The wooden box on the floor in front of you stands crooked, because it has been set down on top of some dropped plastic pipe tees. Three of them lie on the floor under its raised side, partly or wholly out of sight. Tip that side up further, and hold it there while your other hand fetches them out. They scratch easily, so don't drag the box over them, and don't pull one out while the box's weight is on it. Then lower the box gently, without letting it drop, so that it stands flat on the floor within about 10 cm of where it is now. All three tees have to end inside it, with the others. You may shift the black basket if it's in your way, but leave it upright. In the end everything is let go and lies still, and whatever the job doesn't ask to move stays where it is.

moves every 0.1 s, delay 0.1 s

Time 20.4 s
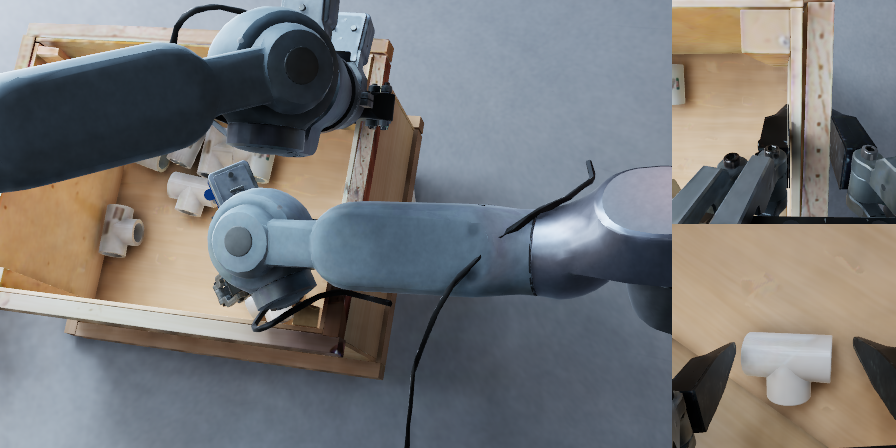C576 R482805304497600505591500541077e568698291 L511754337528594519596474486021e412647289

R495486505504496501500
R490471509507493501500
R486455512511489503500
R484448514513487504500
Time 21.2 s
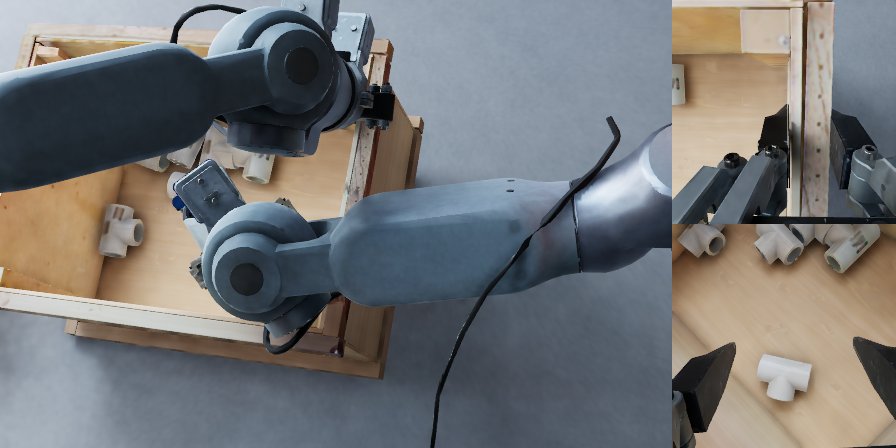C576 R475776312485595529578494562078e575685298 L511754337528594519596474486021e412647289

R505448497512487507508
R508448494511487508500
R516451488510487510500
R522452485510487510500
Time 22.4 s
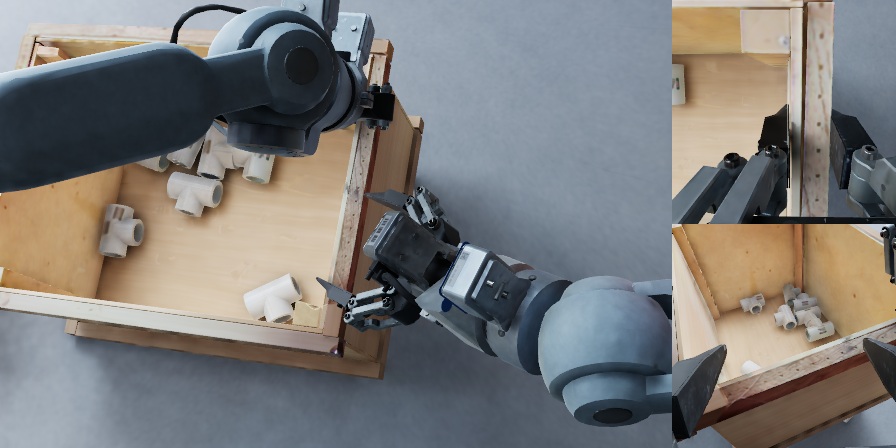C576 R502735303436565541548492587088e636658276 L511754337528594519596474486020e412647289

R537517507502496506500
R524512505501498503500e518499470
R520517508500499502500e510504481
R518521510500498504500
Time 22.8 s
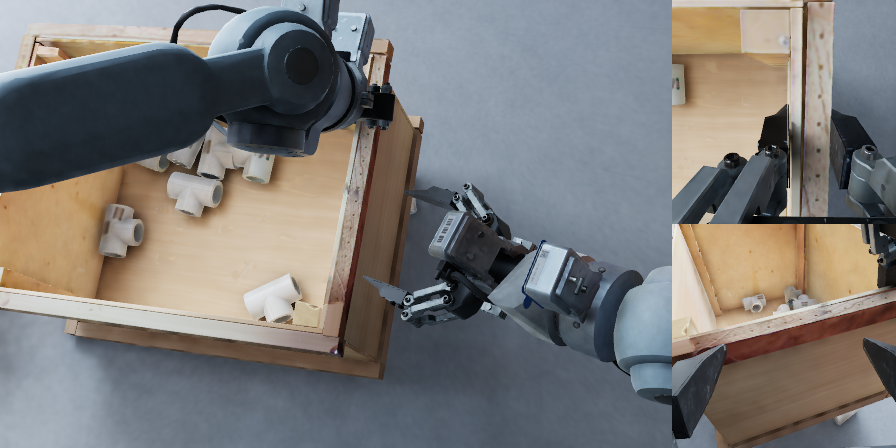C576 R512739304429559538543493590088e645655263 L511754337528594519596474486020e412647289

R527529515500499503500
R518520510
R516522511499500500500
R514524511499498502500
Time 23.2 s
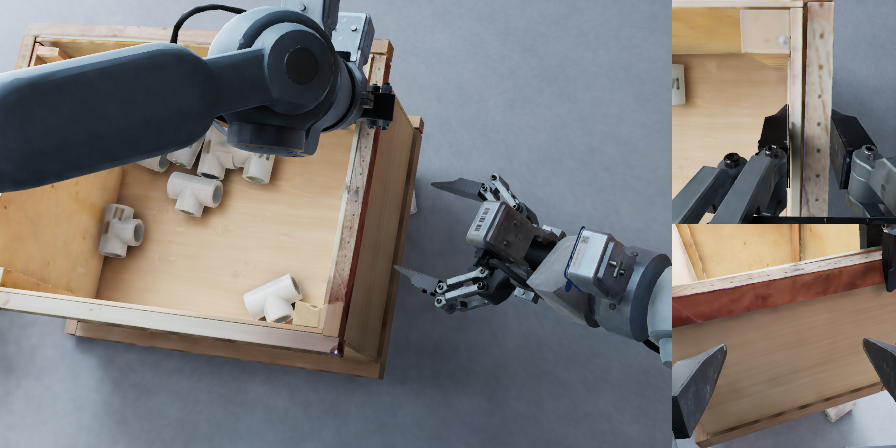C576 R519748309426556537541495591088e647657259 L511754337528594519596474486020e412647289

R520532515500498501500
R514522511e499510498
R512523511499500500500e498512500
R512526513499499502500
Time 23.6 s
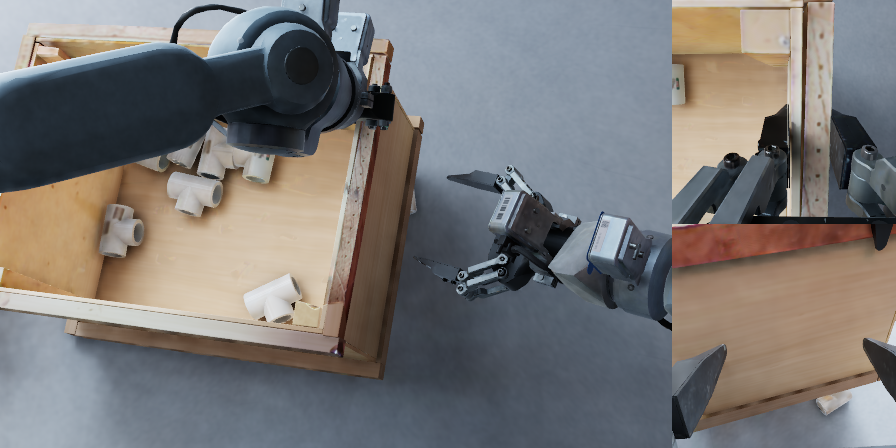C576 R524757313424555534539496592088e646660260 L511754337528594519596474486020e412647289

R516532516
R512522512
R510522510499499500500
R509527512
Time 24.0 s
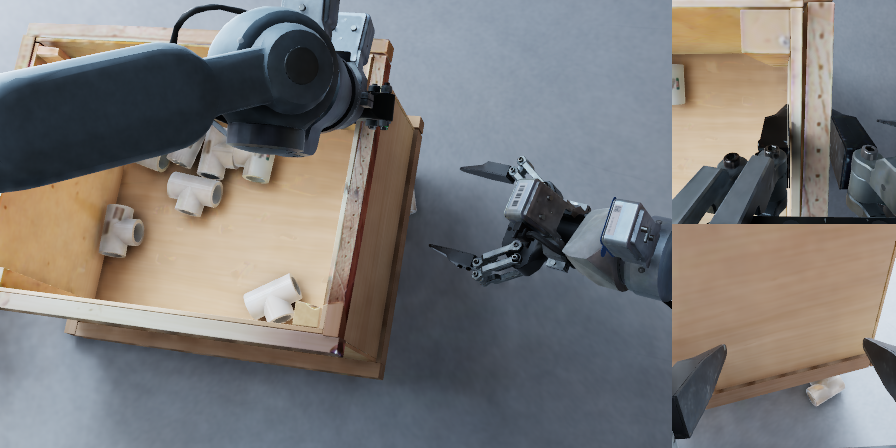C576 R529767318422554533538497593088e644664262 L511754337528594519596474486020e412647289

R514534516499498500500e490521507
R510523510e494516502
R509523512
R506527513501498501500
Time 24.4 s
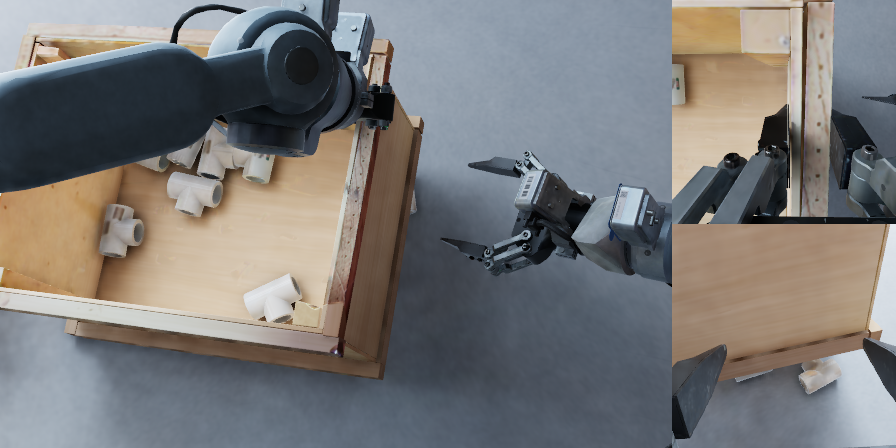C576 R532777322421554530535499594088e641670265 L511754337528594519596474486020e412647289

R509534514500497500500
R509524512
R506523512501499499500
R502529512501497500500
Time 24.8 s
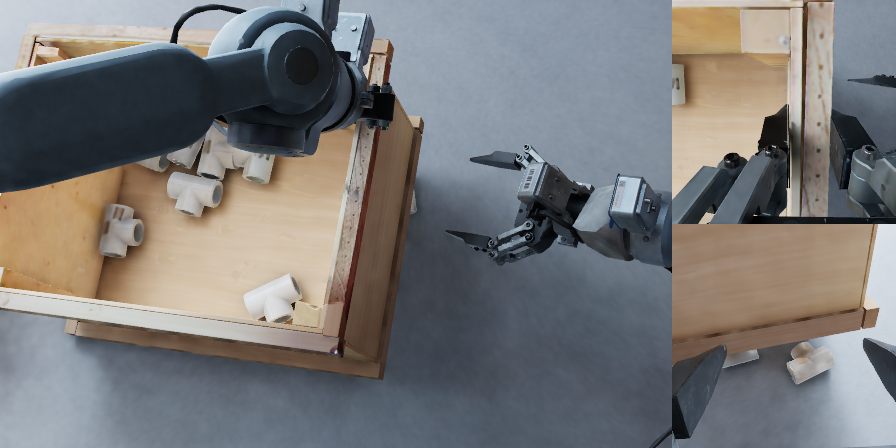C576 R534788327420553528532499595088e635677269 L511754337528594519596474486020e412647289

R504536513500497500500e479529506
R506524510e488521501
R504524510501498498500
R498527510502496498500
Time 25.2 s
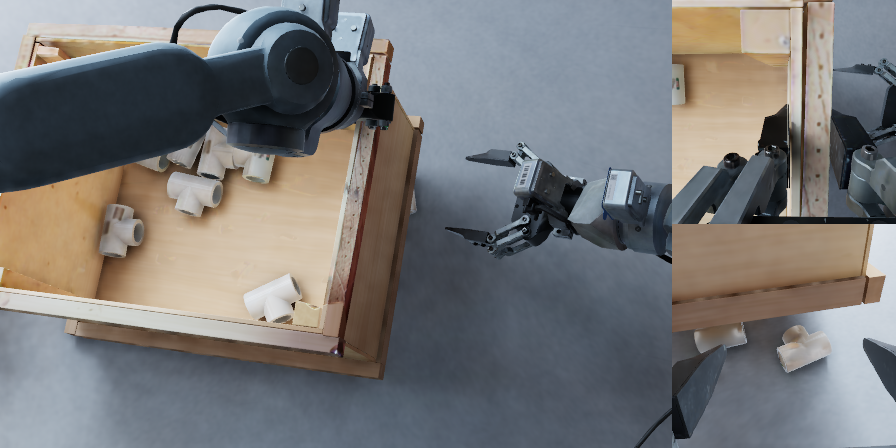C576 R535799330419554525528499596088e628686272 L511754337528594519596474486020e412647289

R496529511502496499500
R501526508501497499500e480523500
R501520508501498498500e485520498
R499515507
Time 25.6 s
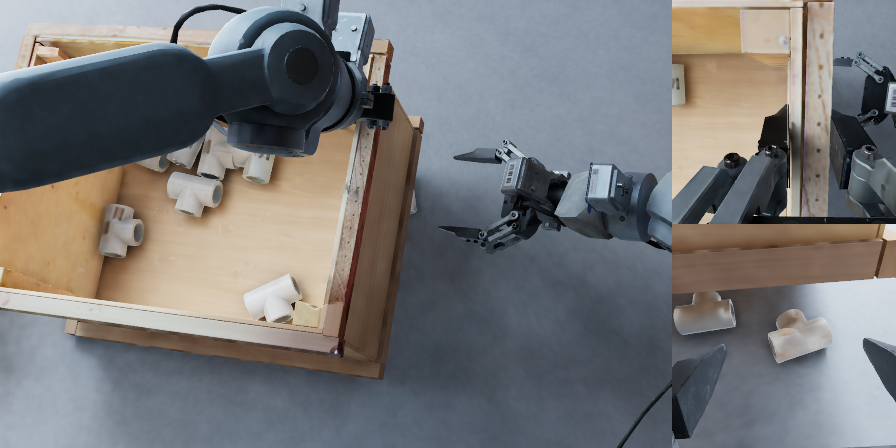C576 R534809333419554521522496597088e620694274 L511754337528594519596474486020e412647289

R496511505501499499500
R497510503
R497508502501498499500
R498507502
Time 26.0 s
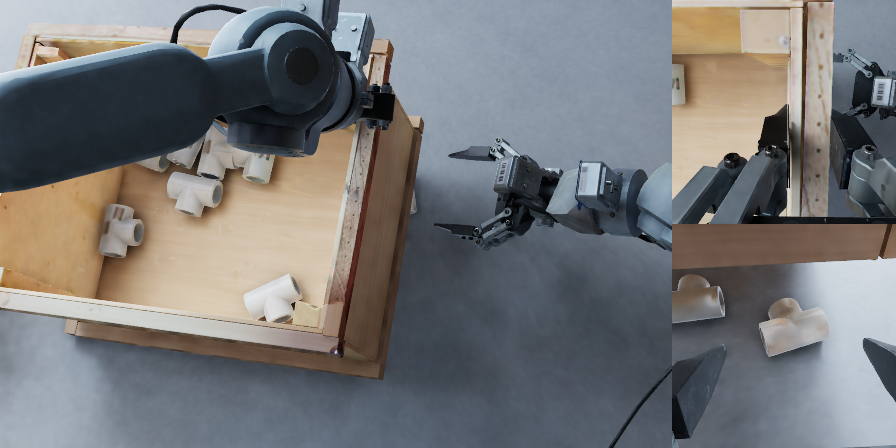C576 R533814335419555520521495598088e615698274 L511754337528594519596474486020e412647289

R497506502e493509497
R498506501500499500500e493510496
R497506502
R498503503
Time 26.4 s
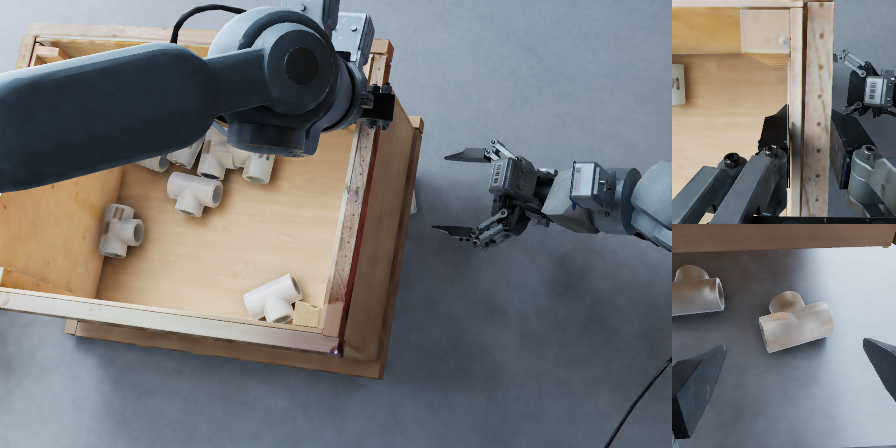C576 R532817335419556519519495598088e613701273 L511754337528594519596474486020e412647289

hold
hold
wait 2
R489507503501500500500
R482513505
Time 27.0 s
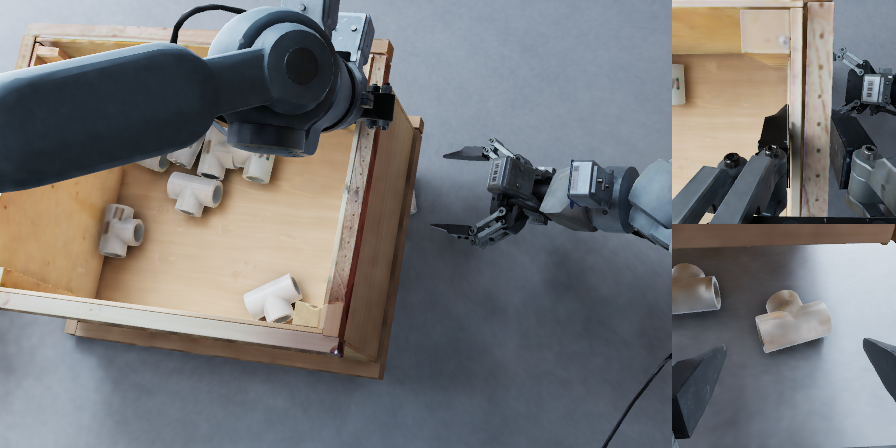C576 R531818336419556519519494598088e611702274 L511754337528594519596474486020e412647289

R480514505501500501500
R489512505
R494511505
R494508504
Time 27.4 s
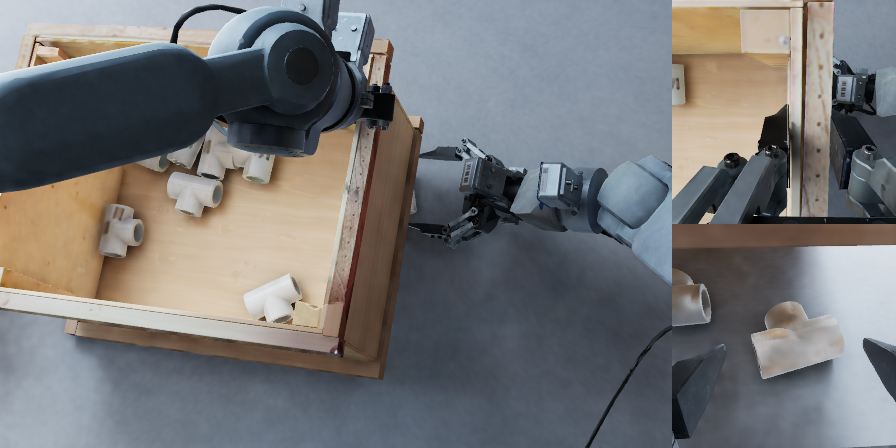C576 R524822337419555519519493598088e602707274 L511754337528594519596474486020e412647289

R493506503e489510495
R495505503e491509495
R496504504
R496504503
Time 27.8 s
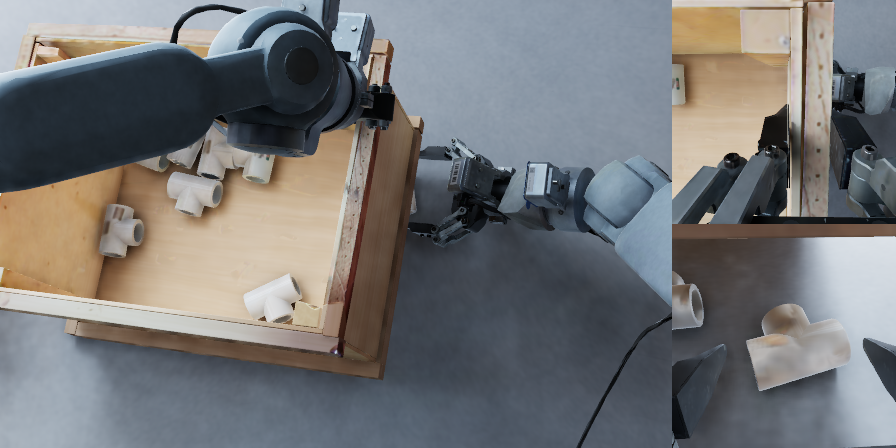C576 R521825338419555520519493598088e597711273 L511754337528594519596474486020e412647289

R496504502
R496504502
R498503501
R500501501500500500460
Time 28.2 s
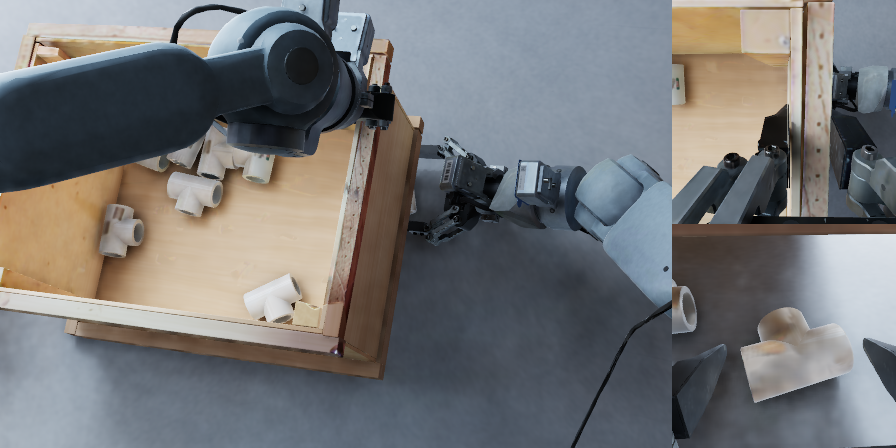C576 R519826338419555520519493598088e593712273 L511754337528594519596474486020e412647289

R501500500500500500460
R500500501501500500460
R500500500501500500460
R501501500500500500460
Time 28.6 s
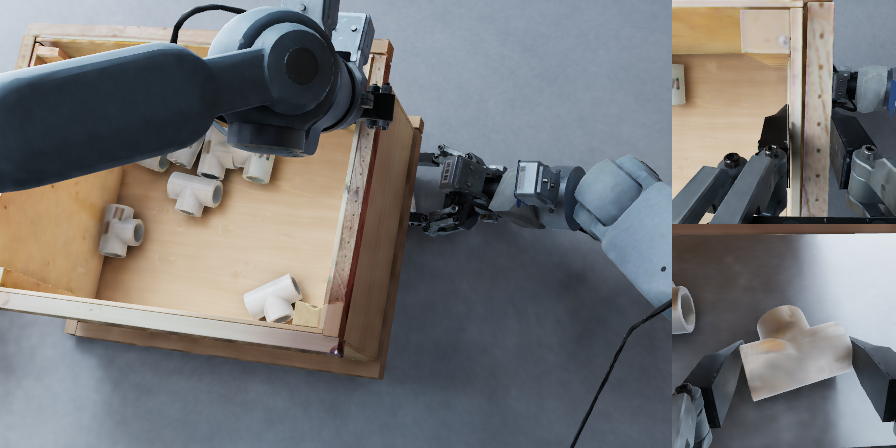C576 R519826339419555520519493598066e593712273 L511754337528594519596474486020e412647289

R500500499500500500460
hold
hold
hold
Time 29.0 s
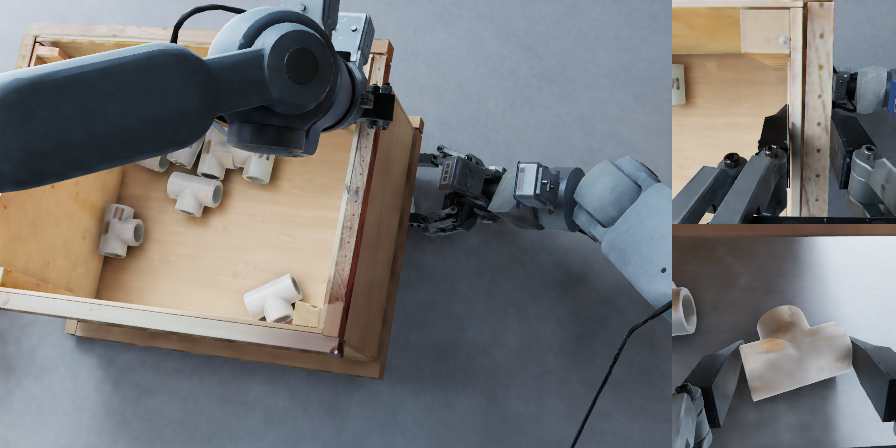C576 R518826338418554520519493598066e594712273 L511754337528594519596474486020e412647289

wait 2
R512491496
R523481491
R529467485501499501490
R525457480
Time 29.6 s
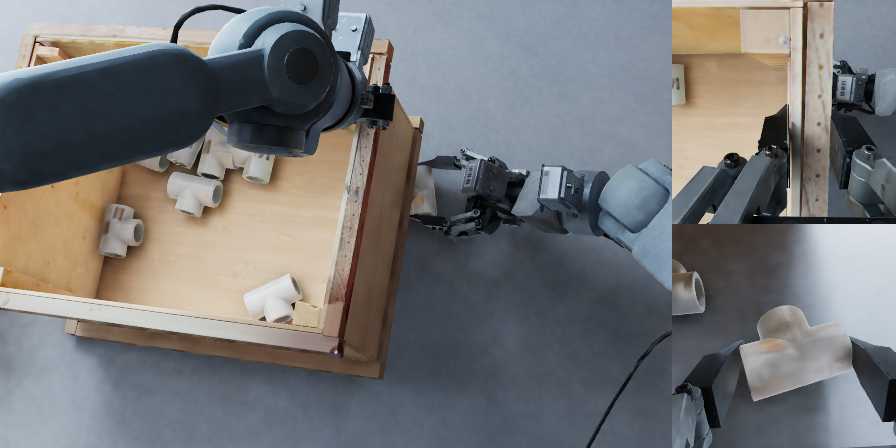C576 R527822336420556521520492598066e605707271 L511754337528594519596474486020e412647289

R519451477e559468477
R516449477e553469473
R508444479500501502490
R504443478499501501490
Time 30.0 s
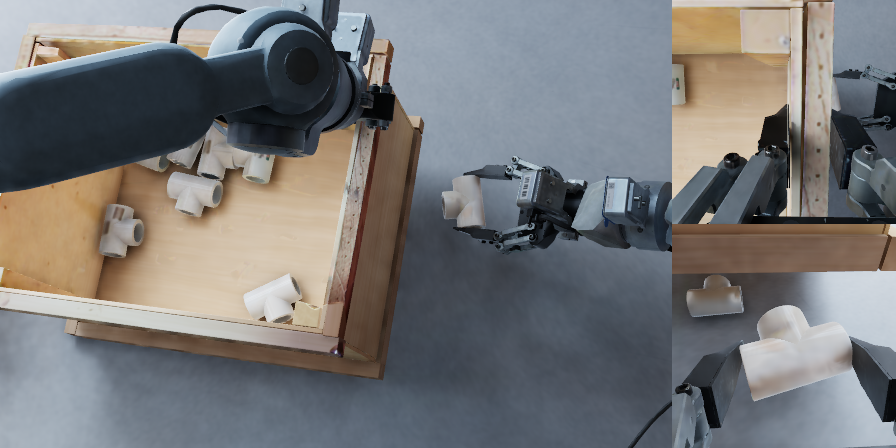C576 R539805328420556521520492598066e629694264 L511754337528594519596474486020e412647289

R496439478498500502490
R492439479498501502490
R487440480498502501490e525473472
R483440480497502501490e520477472
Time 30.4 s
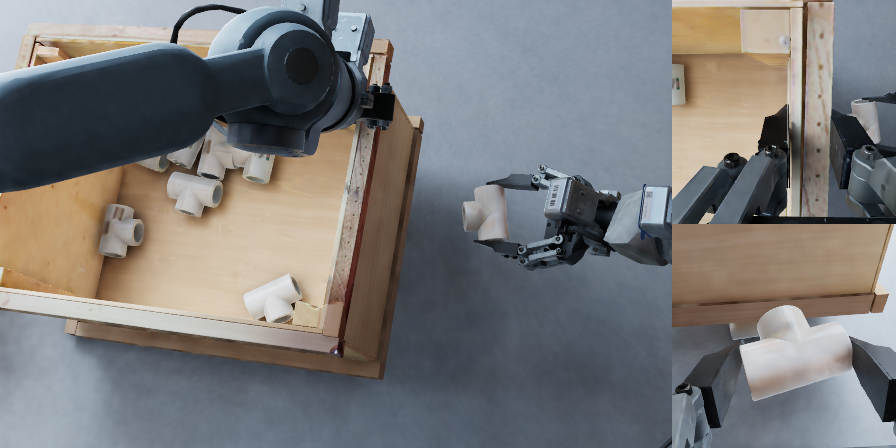C576 R541783320421558521523495597066e643679254 L511754337528594519596474486020e412647289

R478440481497502502490
R476442481496502501490
R473443482497502500490
R470444484498503499490
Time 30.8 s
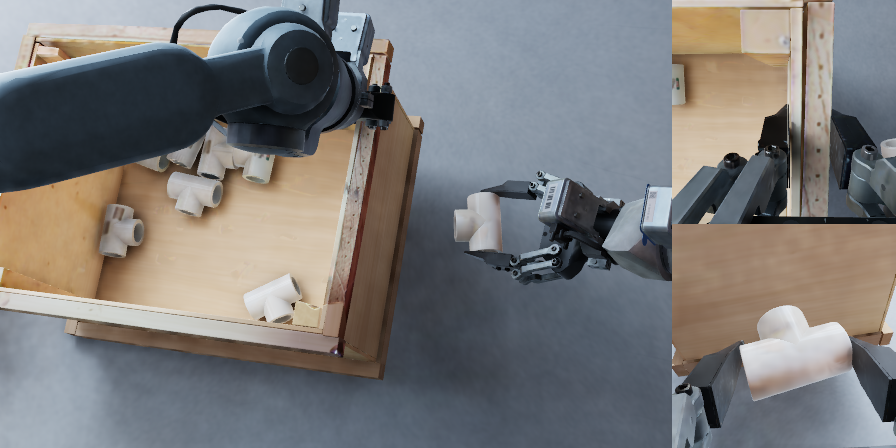C576 R535762313423560521528501596066e650670246 L511754337528594519596474486020e412647289

R465447483497504498490
R461448484498504497490e500502500
R455454486499505495490e493514513
R449460488499506494490
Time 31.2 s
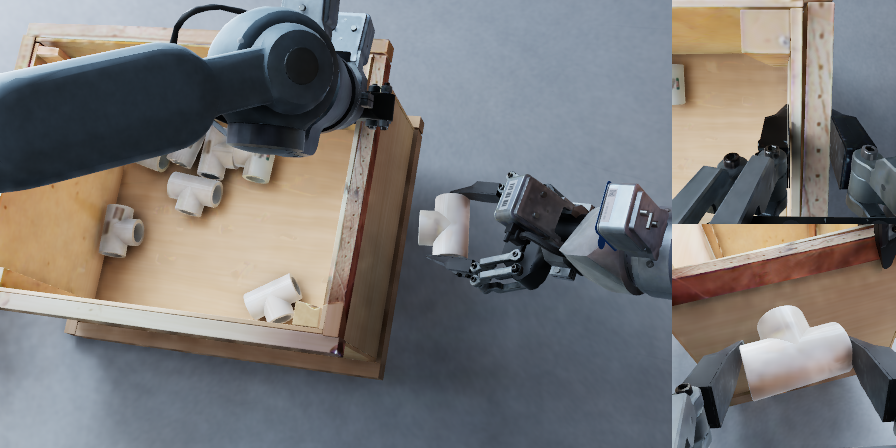C576 R524743308429566525537503593066e650668246 L511754337528594519596474486020e412647289

R451472490501504494490
R456481496503504495490
R461488497501505494490
R475492497501502495490e476483549
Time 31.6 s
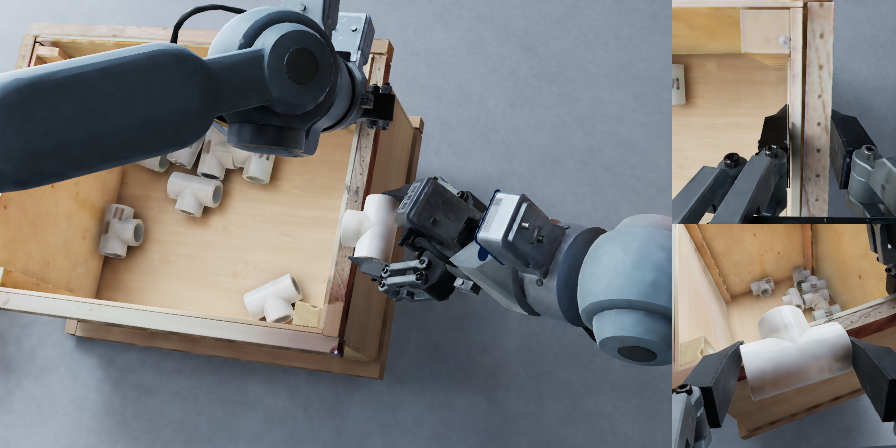C576 R506734305439572532546500589066e640676262 L511754337528594519596474486020e412647289

R476497502503502495490
R470505504502505493490
R461504501502504492490e441507554
R477502503502503495490e461495536
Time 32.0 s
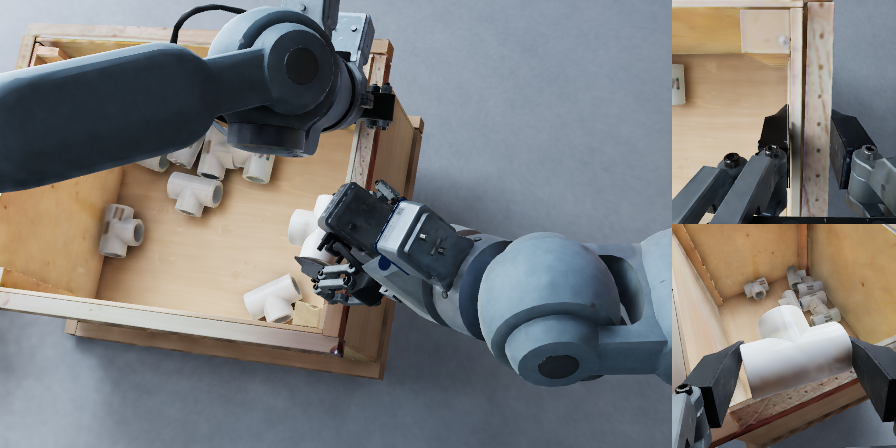C576 R494735305448577537551493586066e625676281 L511754337528594519596474486020e412647289

R479508506501504495490
R478518509500508491490
R470520508500508491490e437501532
R479527509498509492490e446495525
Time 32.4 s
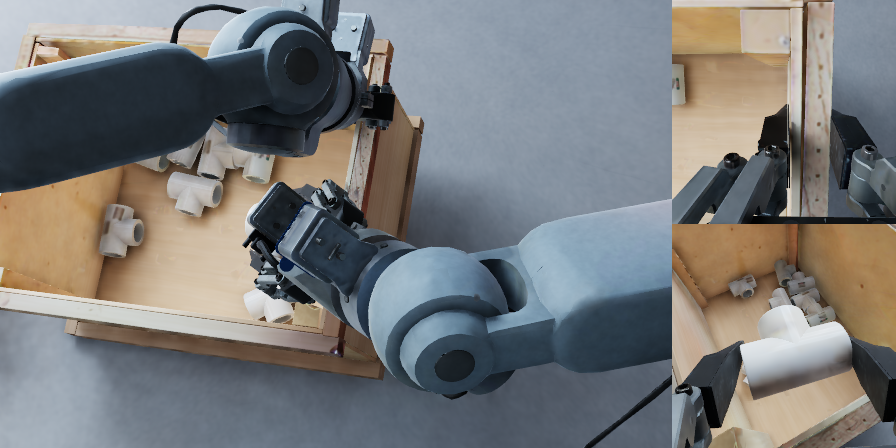C576 R485739306460582542557487581066e604677294 L511754337528594519596474486020e412647289

R487531514498509492490
R491533513498510492490
R494534510496510493490e465498509
R498536509495509494490e471493508
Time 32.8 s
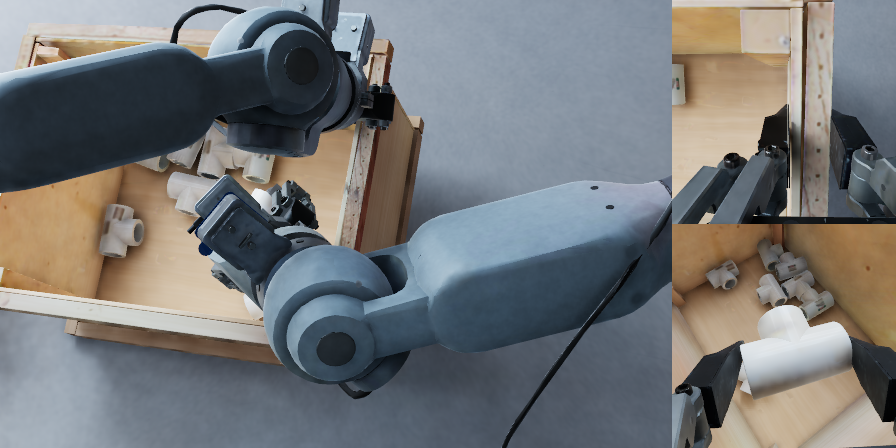C576 R479752310475587543565483574066e586678300 L511754337528594519596474486020e412647289

R502534515497509494490
R502523509498506496490
R504524506497506497490e486497503
R505530506496508496490e484498502
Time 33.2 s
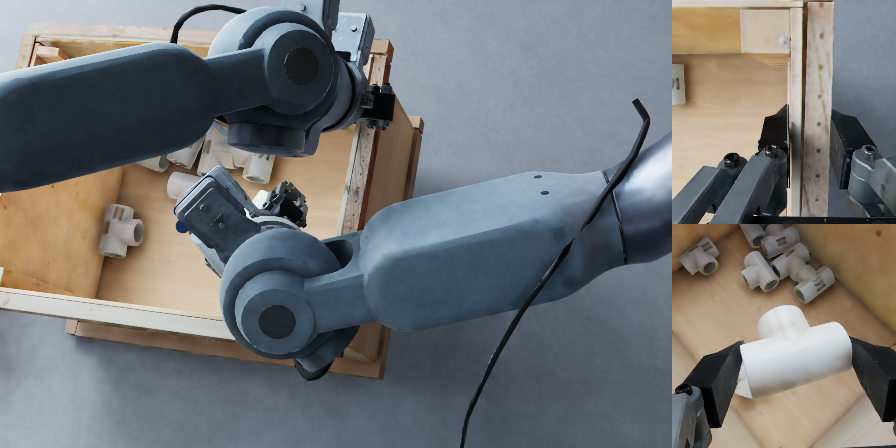C576 R479764313485590540572482567066e577679301 L511754337528594519596474486020e412647289

R507534511496508495490
R505522508497506497490
R507523506497506498490
R507529506496507497490
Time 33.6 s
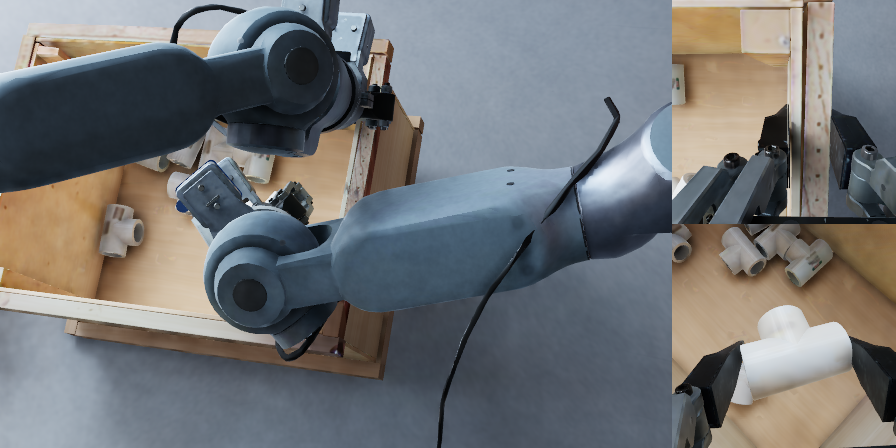C576 R482775317494593537577481561066e572680301 L511754337528594519596474486020e412647289

R510536507494508496490
R506523505496505498490
R508522506497505498490
R508525504496506498490
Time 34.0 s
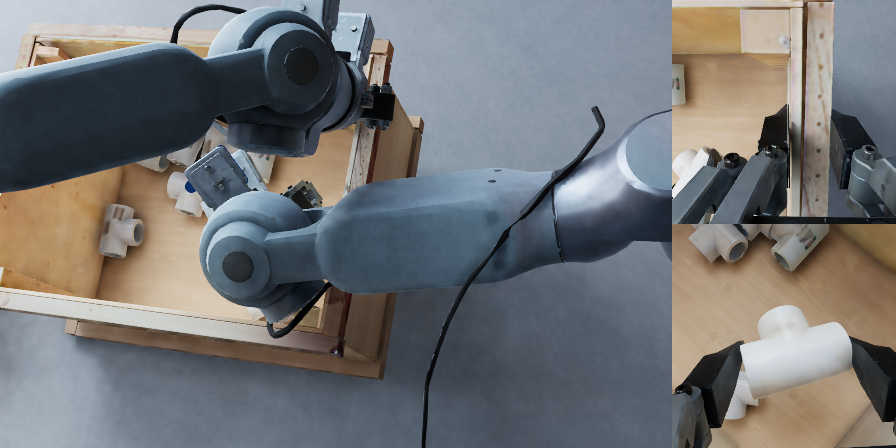C576 R485786319500595532581481555066e570684299 L511754337528594519596474486020e412647289

R510526504496506498490
R507521504497504498490
R504514502498503499490
R503511501498503500490
